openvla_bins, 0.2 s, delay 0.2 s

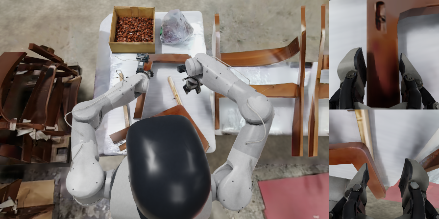R 145 -99 1103, -2 37 93, 94 -30 14, 49. L -110 -244 1248, 10 -48 87, 99 13 -4, 51. Camera 1140, 2 -37 -93

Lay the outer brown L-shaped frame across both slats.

128 128 128 128 128 128 101 128 128 128 128 128 128 19
